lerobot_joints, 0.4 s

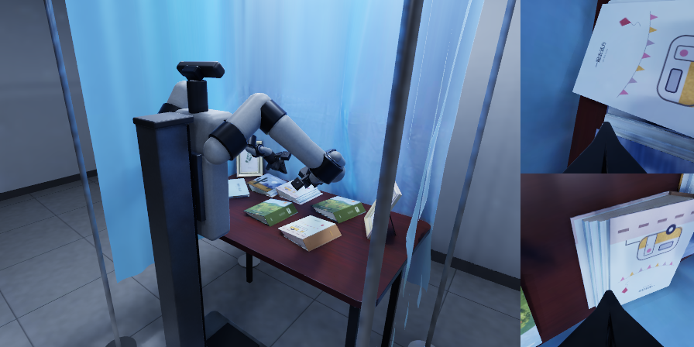R joints -32 42 -38 -95 -66 -42 -35, 508 -84 84, 33 46 -82, 9 85 51, 0. L joints -46 38 -59 -87 5 19 -24, 577 88 95, 52 -42 -74, -85 -17 -50, 0. Camera -636 -760 626, 72 60 -34, 64 -77 0
{"right_j1.pos": -32.1, "right_j2.pos": 41.5, "right_j3.pos": -38.2, "right_j4.pos": -95.4, "right_j5.pos": -65.9, "right_j6.pos": -41.5, "right_j7.pos": -35.4, "right_grip.pos": 0, "left_j1.pos": -46.4, "left_j2.pos": 37.8, "left_j3.pos": -59.0, "left_j4.pos": -86.5, "left_j5.pos": 4.8, "left_j6.pos": 18.9, "left_j7.pos": -24.1, "left_grip.pos": 0}

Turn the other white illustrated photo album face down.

{"right_j1.pos": -32.8, "right_j2.pos": 39.6, "right_j3.pos": -38.8, "right_j4.pos": -93.1, "right_j5.pos": -65.5, "right_j6.pos": -42.9, "right_j7.pos": -37.1, "right_grip.pos": 0, "left_j1.pos": -46.8, "left_j2.pos": 38.3, "left_j3.pos": -58.8, "left_j4.pos": -85.9, "left_j5.pos": 4.3, "left_j6.pos": 18.7, "left_j7.pos": -24.4, "left_grip.pos": 0}
